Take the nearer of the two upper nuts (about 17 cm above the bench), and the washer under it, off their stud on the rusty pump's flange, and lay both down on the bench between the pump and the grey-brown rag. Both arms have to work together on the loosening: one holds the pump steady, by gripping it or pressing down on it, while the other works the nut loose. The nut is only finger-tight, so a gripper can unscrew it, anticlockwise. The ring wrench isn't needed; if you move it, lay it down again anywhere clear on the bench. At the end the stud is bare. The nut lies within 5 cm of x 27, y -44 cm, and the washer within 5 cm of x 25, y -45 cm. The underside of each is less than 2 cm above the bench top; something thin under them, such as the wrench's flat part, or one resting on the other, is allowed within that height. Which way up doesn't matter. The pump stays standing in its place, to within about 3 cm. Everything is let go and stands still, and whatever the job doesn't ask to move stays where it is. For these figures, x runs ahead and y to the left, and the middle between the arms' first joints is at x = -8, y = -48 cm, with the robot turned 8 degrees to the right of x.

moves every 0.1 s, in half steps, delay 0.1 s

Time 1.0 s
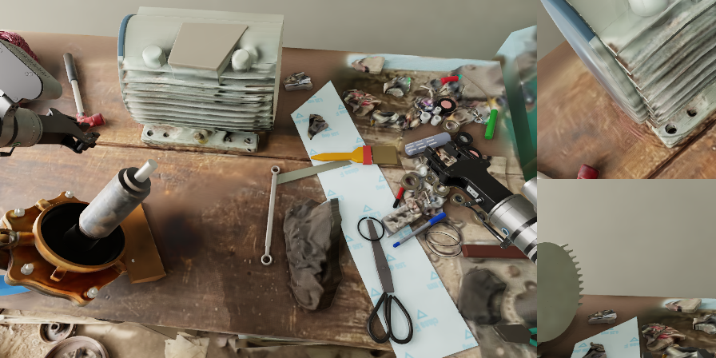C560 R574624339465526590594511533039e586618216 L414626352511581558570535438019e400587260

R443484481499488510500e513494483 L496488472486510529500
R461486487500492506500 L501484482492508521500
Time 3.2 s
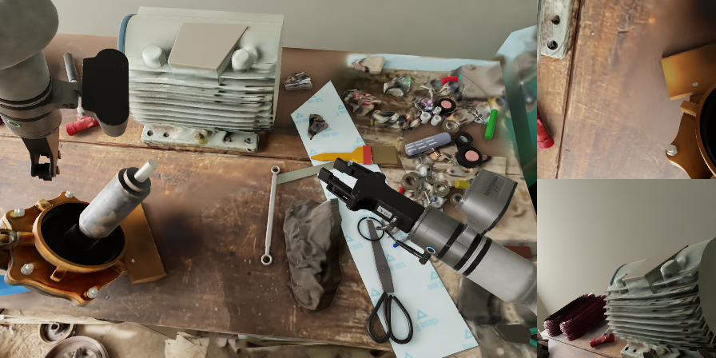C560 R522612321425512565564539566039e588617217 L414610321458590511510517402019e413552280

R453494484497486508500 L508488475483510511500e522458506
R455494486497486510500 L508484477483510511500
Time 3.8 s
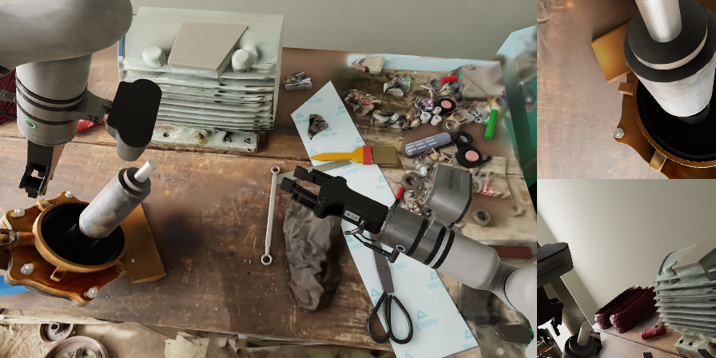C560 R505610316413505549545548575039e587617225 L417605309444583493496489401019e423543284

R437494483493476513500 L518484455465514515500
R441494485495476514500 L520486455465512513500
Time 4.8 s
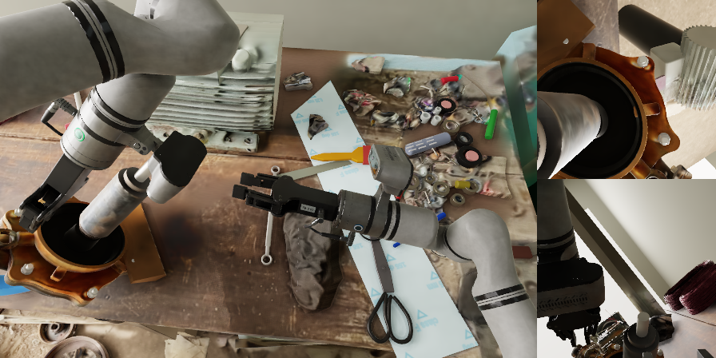C560 R487610313403495523516558580039e582614242 L423601294431565469488447416019e443537286

R488496499498494504500e504488520 L509496487488504503500
R488496499498492504500e506486523 L509496487488504503500
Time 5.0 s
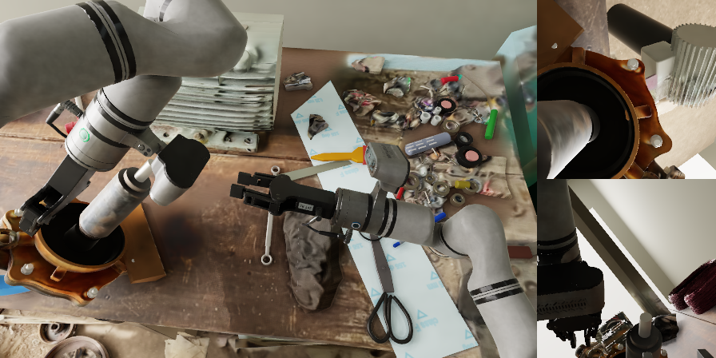C560 R485609312402494521513559580039e581613244 L424600293430563467487444418019e445537286

R492498503498494502500 L509496487488502503500
R488496499500494502500 L509496487490502503500
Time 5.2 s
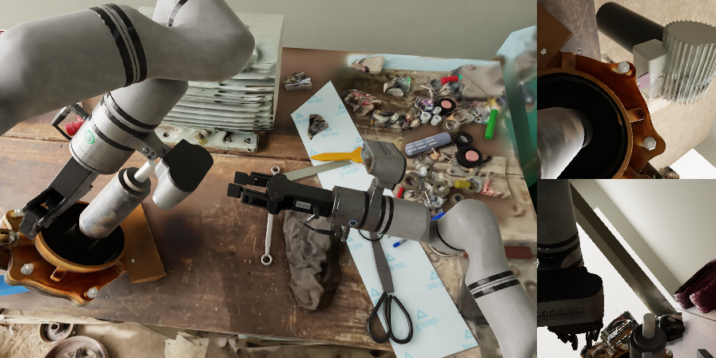C560 R485609313402493519511560579039e581611247 L425600292429561465487440421019e447537286

R492496497 L507496491494502502500
R496498498 L504498496
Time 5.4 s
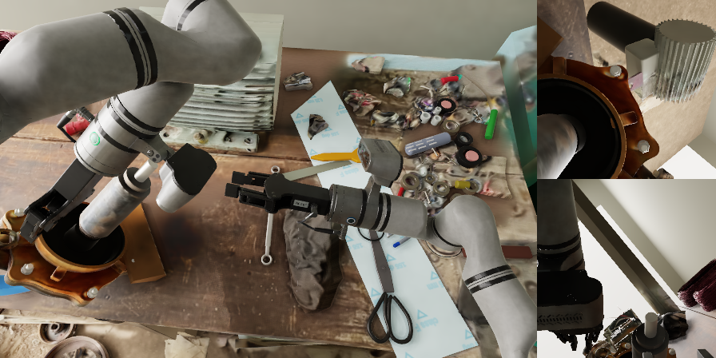C560 R484609313402493517510560580039e581611247 L425600291428560464487438423019e449537286

hold
hold
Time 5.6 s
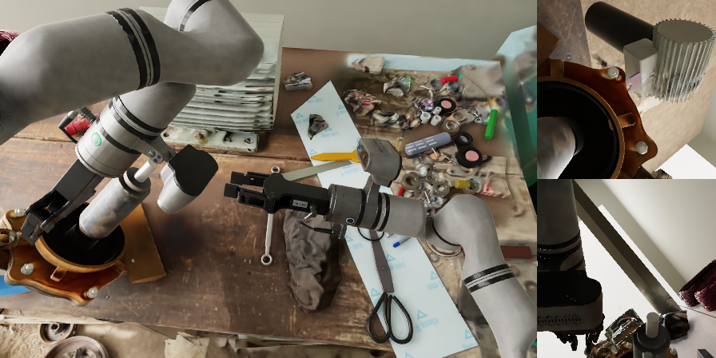C560 R484609313402493517510560580039e581611248 L425600291428559464487438423019e449537287

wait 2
L500514502486510495500
L500528506475520488500
L499534508475520488500
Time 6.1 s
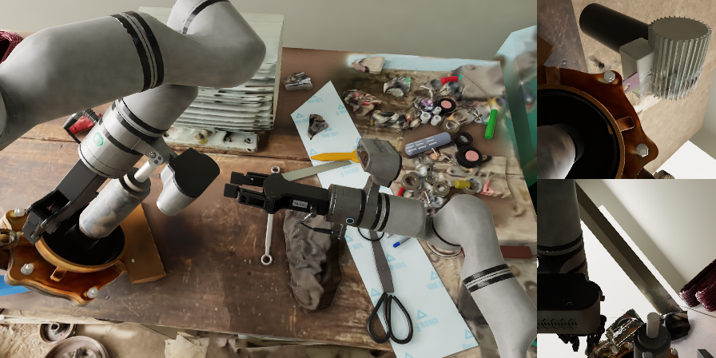C560 R484609313402493517510560580039e581611248 L425602291428559464479431430019e450539287

L500530506481516490500
L500524504485512491500e495530508
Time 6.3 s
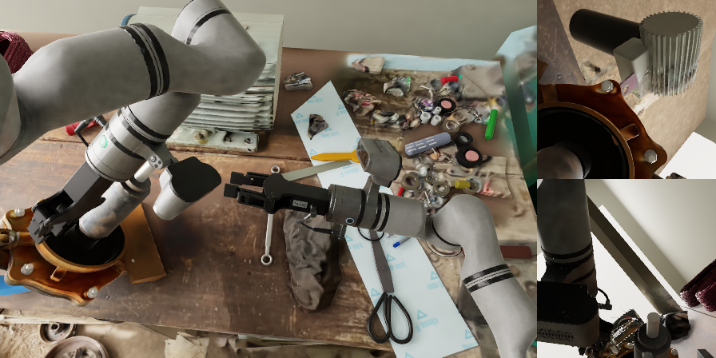C560 R484609313402493517510560580039e581611248 L426605292428559464472427437019e450541288

L500514502490506495500e493522507
L498512502492506497500
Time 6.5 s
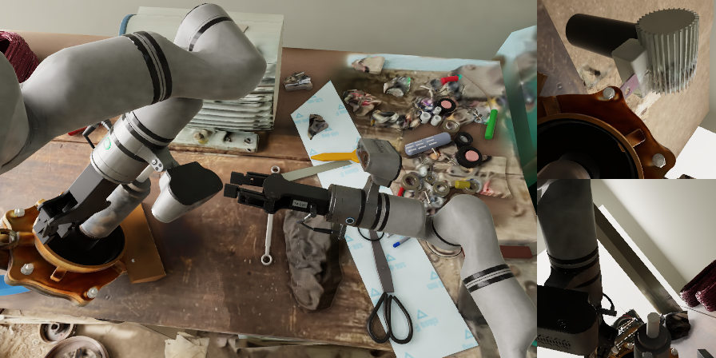C560 R484609313402493517510560580039e581611248 L426606292428559463469426441019e449543288

L500514502490508495500
L498516504488510495500
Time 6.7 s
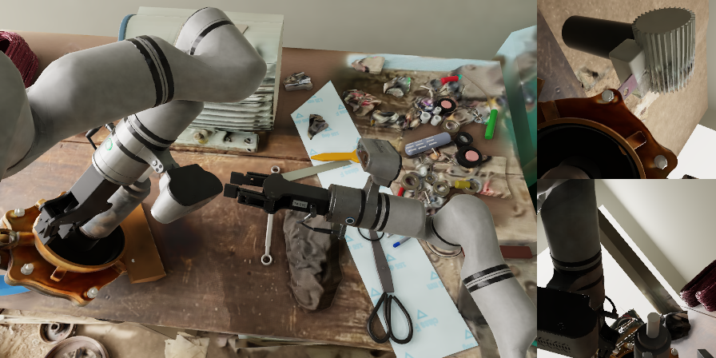C560 R484609313402493517510560580039e581611248 L426608292428559464465424445019e450544289

L500516504489510493500
L500516504488508495500
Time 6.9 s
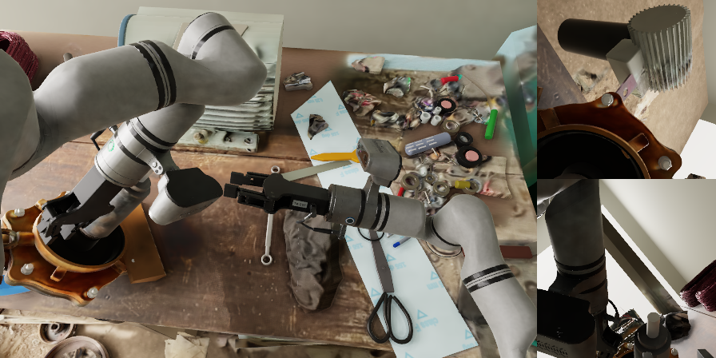C560 R484609313402493517510560580039e581611248 L426609292428559464462423450019e450545289

L498510502463530481500
L498504500436552467500
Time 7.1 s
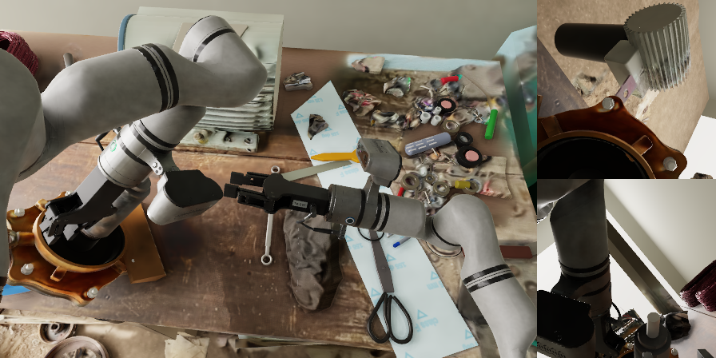C560 R484609313402493517510560580039e581611248 L426610293428559464452420464019e450546289

L498500500429558464500
L498500502429558464500
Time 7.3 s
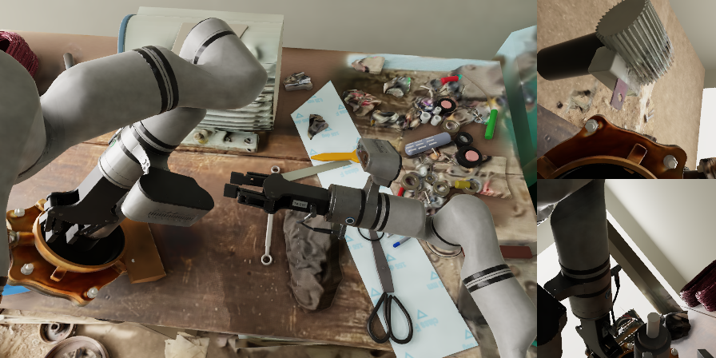C560 R484609313402493517510560580039e581611248 L426610293428559463437423499019e450547289

L498502500429560464500
Re498498504 L498502500461532481500e500496500
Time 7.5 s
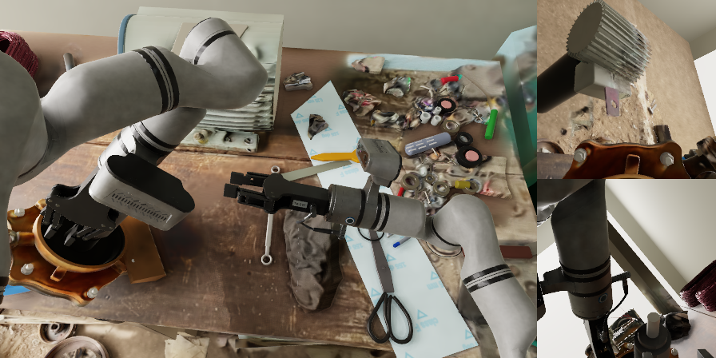C560 R484609313402493517510560580039e581611248 L426610293428559464430437534019e450547289

Re498498504 L498500500490506495500e504490498
Re498498504 Le506488497
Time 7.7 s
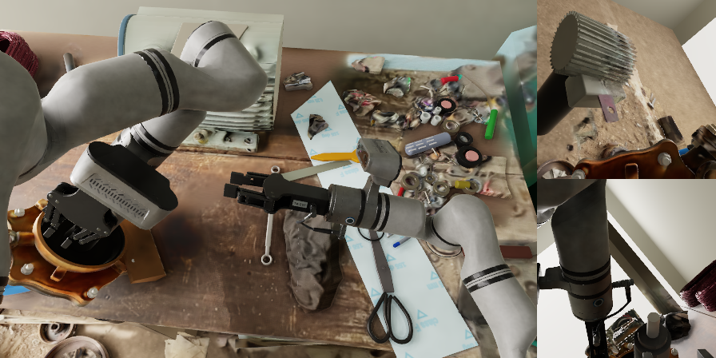C560 R484609313402493517510560580039e581611248 L426610292428559463430439538019e450546289

Re498498504 Le504488496
L500500502469526483500
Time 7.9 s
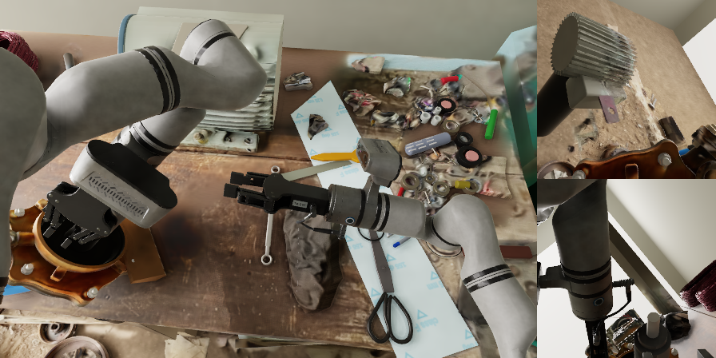C560 R484609313402493517510560580039e581611248 L426610292428559463430439538019e451546289

L500500502469526483500
L498500500492508495500
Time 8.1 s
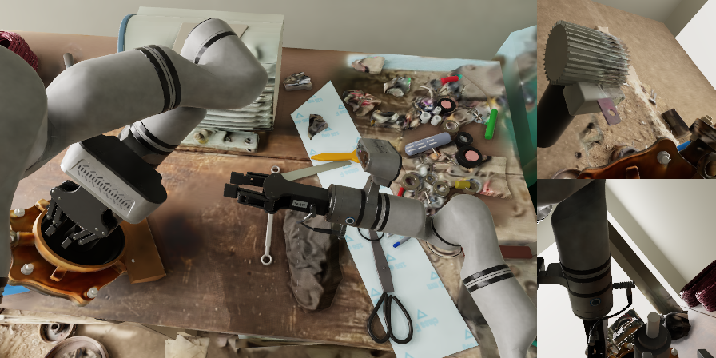C560 R484609313402493517510560580039e581611248 L426610293428559463432451554019e451545289

hold
hold
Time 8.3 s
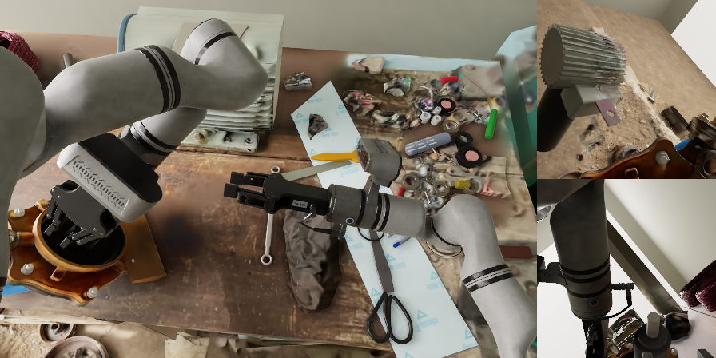C560 R484609313402493517510560580039e581611248 L426610293428559464432451554019e450545289

hold
hold
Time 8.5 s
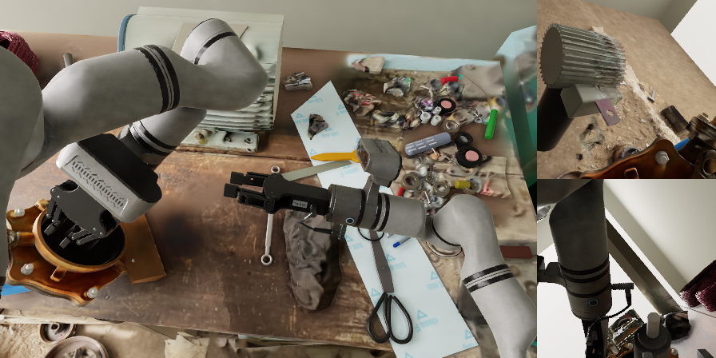C560 R484609313402493517510560580039e581611248 L426610293428560464432451554019e450545289

hold
hold
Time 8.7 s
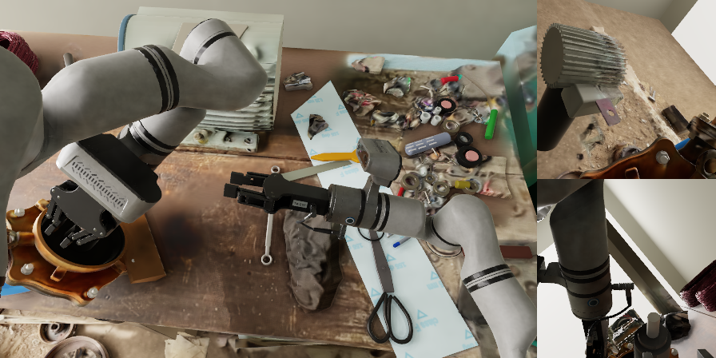C560 R484609313402493517510560580039e581611248 L426610293428560464432451554019e450545289

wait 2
R482498505 L487506491490506495500
R463498507 L474512480483514493500
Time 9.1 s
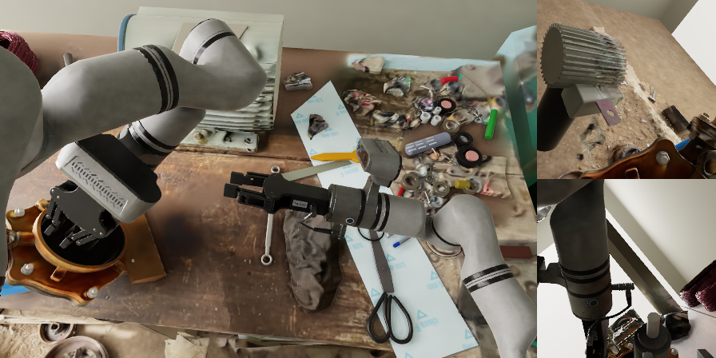C560 R483609313402492517509560580039e580611248 L425611292428559464432453557019e449545289

R441498507 L470516475477520488500
R429498508 L476518480473522486500
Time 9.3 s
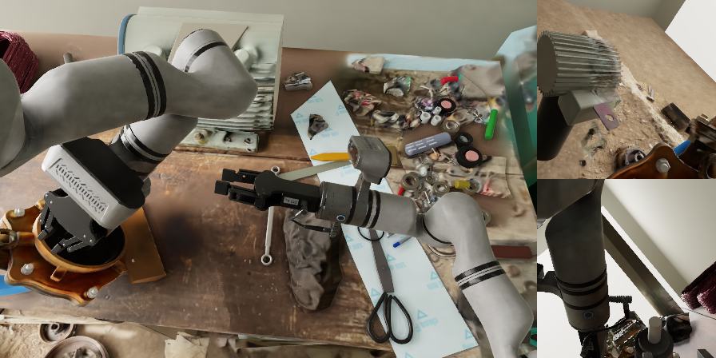C560 R478608314402492518510560580039e577611250 L422612290428559464435461565019e445544289

R452498504 L485510489485512491500e474512502
R452498504e482488523 L487510491485512493500e476512502
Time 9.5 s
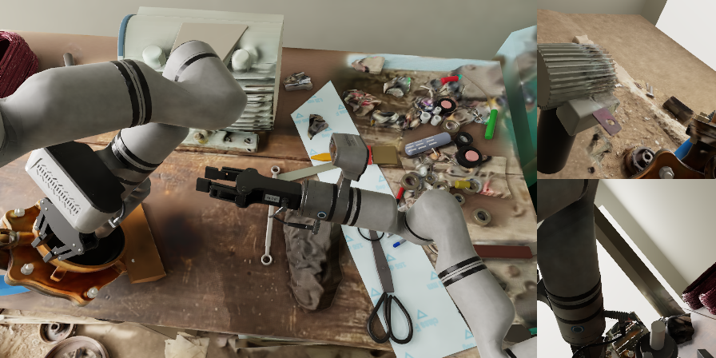C560 R472608314402492517509560580039e574610251 L420614288428560464437468571019e442545289

R443500511e476484528 L481512488479516490500
R449496508 L483510491485512493500
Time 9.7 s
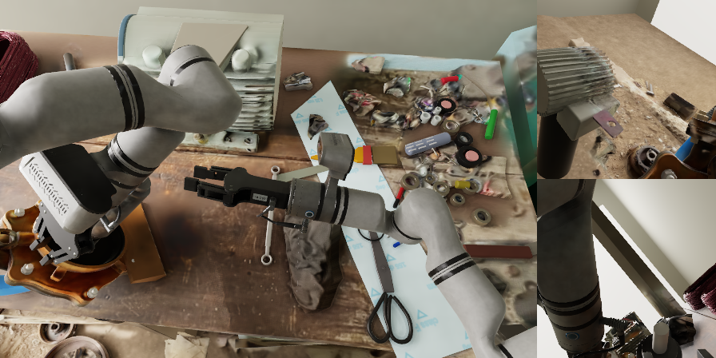C560 R466608316402493517509559580039e572610253 L418615287428559463441476577019e440546289

R455498506 L485510493487512493500
R457500505 L486512495483516491500
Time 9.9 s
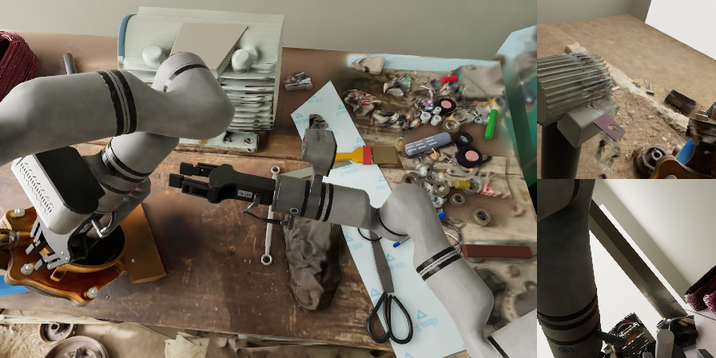C560 R462608316402493517510560580039e569609255 L417615286428559464444481581019e438546289

R461496505 L486512495485514491500
R475496506e491486517 L490506497490508495500
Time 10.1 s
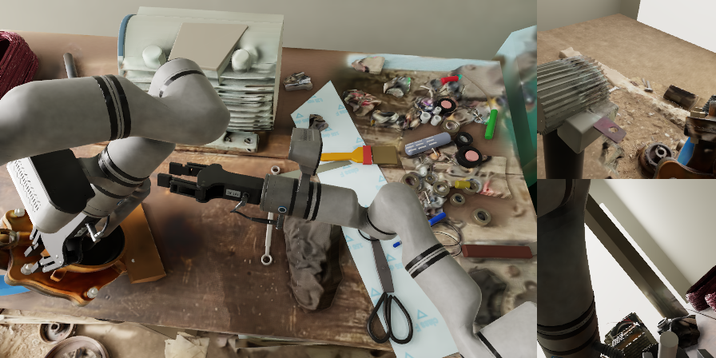C560 R458607317402493517509560580039e567608257 L416617285428559464448488585019e437546288

R480498504e495486518 L490508497492506495500
R483500507 L488510495492508495500
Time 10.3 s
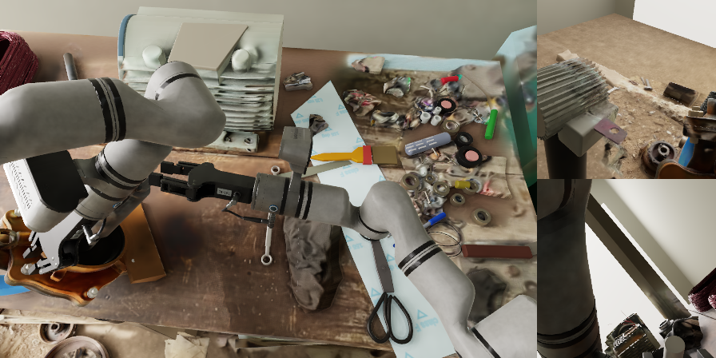C560 R456607317402492517509560580039e566607258 L415617285428559464450492586019e436547288

R483502507 L488508495492508495500
R484500503 L490508497492506495500
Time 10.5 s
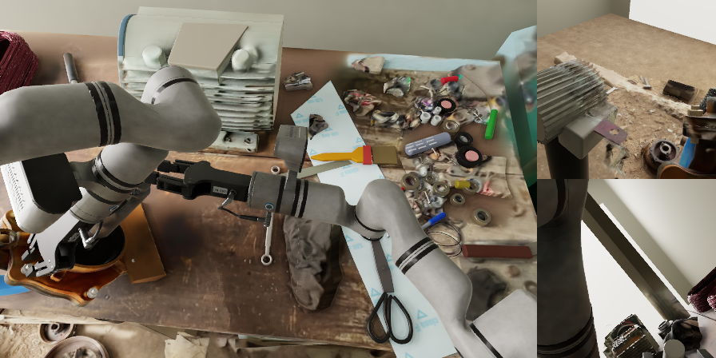C560 R454607317402493517509559580039e565606259 L414618284428559464452495588019e435547288

R490498501 L494506500
R490498503 L494506498
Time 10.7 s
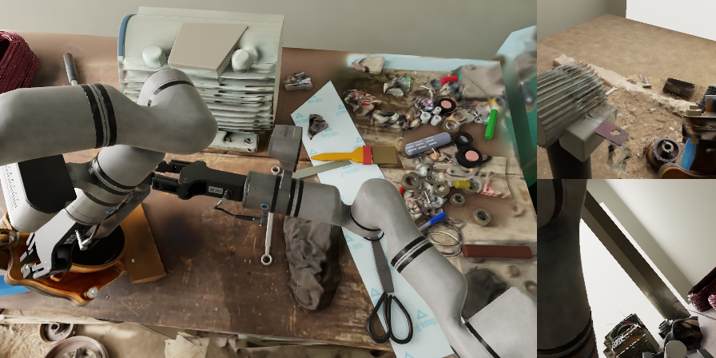C560 R453607317402493517509559580039e564606259 L413619284428560464453497588019e434547288

R488500505e497486514 L492506497
R486500503e497484516 L490506497
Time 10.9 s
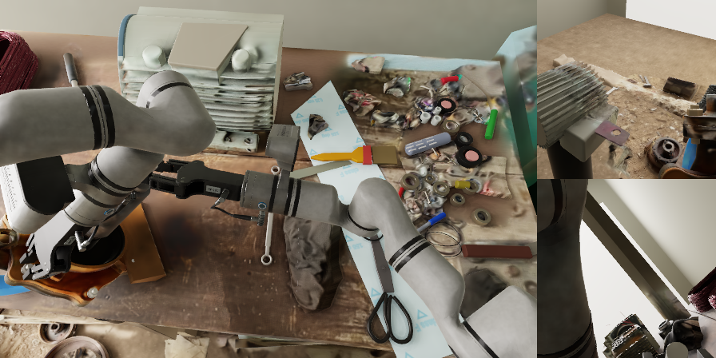C560 R451607317402492517509559580039e563605260 L413619284429560464453498588019e433547288

R494500505500500500462 L494504500
R500502506500500500462 L496502500
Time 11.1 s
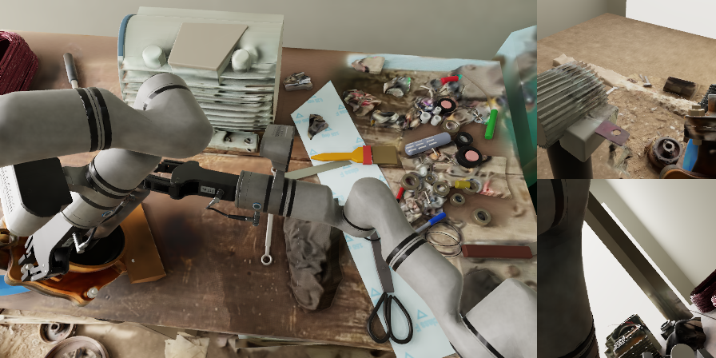C560 R451607318402492517509559580026e563604261 L412620283429560464453498588019e433547288

R502500500500500500475
R502500500500500500484
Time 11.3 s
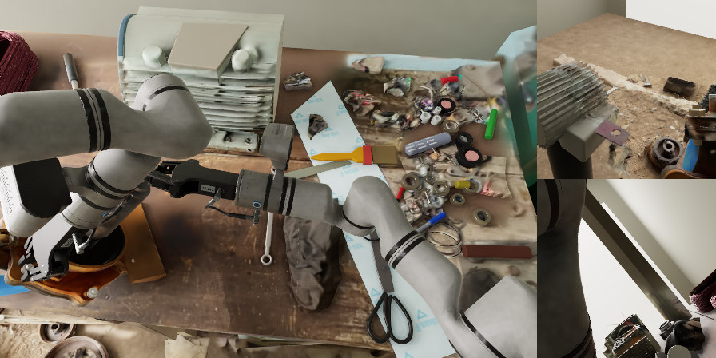C560 R451607318402492517509559580018e563604261 L412620283429560464453498588019e433547288

R502500500500500500484
R502500500500500500484
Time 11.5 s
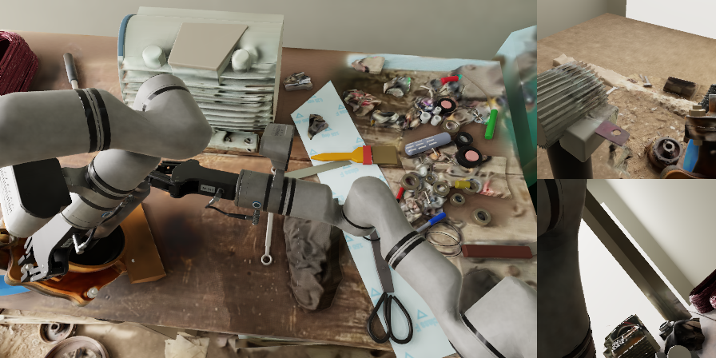C560 R451607318402492517509559580018e563604261 L412620284429560464453497588019e433547288

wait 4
L502498502
L502498502
L502498502500502500482
L502498500500502500482
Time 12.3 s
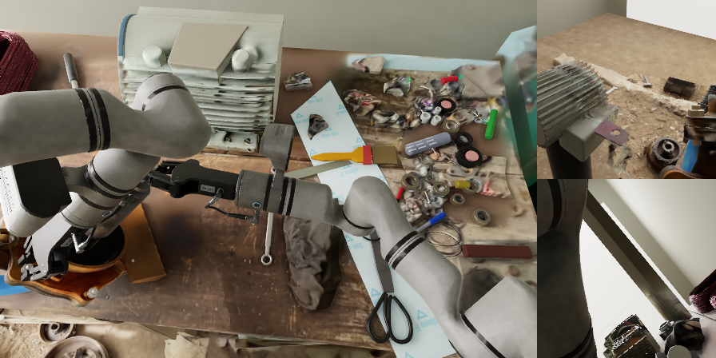C560 R451607318402492517509559580018e563604261 L412620284428560464453497588012e433547288

L502498500500500500490
L502498500500500500490
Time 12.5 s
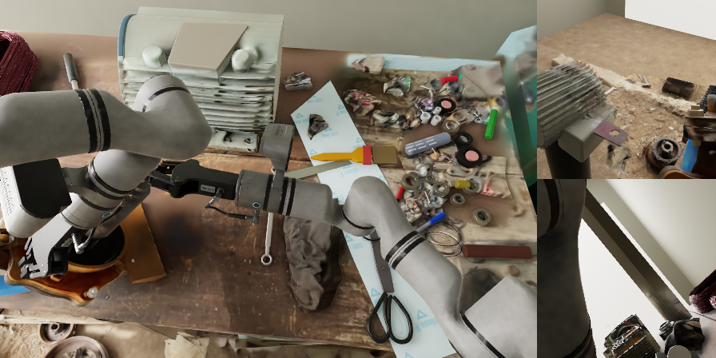C560 R451607318402492517509559580018e563604261 L412620284428560464453497588012e433547288

L502498500498500500490
L502498500527476514490
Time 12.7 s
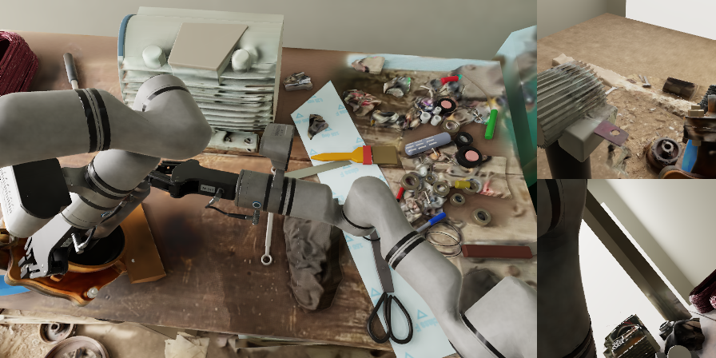C560 R451607318402492517509559580018e563604261 L412620284428560464453497588012e433547288

L502498500558452529490
L502498500566448533490
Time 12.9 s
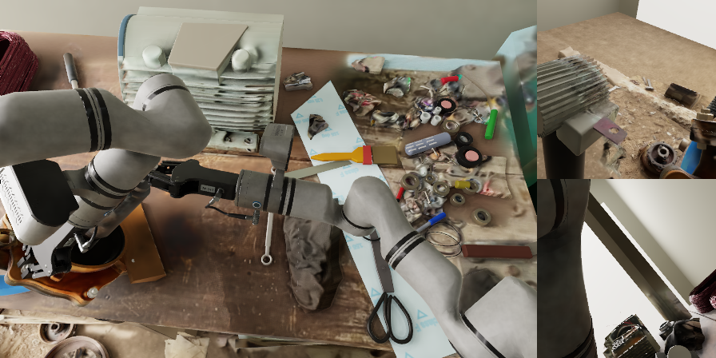C560 R451607318402492517509559580018e563604261 L412620284428560464440473575011e433547288

L502498500566448533490
L502498500566446533490e498506502
